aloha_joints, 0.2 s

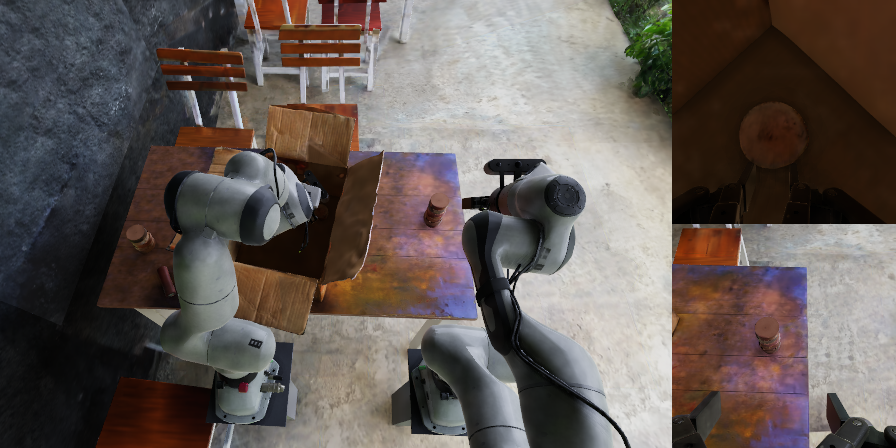R joints -5 -64 -5 -161 -1 126 -10, 356 -338 399, 50 -1 -87, 3 -100 3, 87. L joints -9 22 -9 -138 -41 170 77, 521 140 29, 18 -24 -96, -81 -59 0, 31. Camera -188 20 1242, 49 2 -87, 5 -100 0
[-0.155, 0.376, -0.151, -2.403, -0.709, 2.965, 1.342, 0.36, -0.086, -1.114, -0.093, -2.810, -0.026, 2.202, -0.171, 0.99]

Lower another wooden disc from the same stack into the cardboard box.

[-0.062, 0.452, -0.286, -2.329, -0.828, 3.020, 1.452, 0.36, -0.086, -1.114, -0.093, -2.810, -0.026, 2.202, -0.171, 0.99]
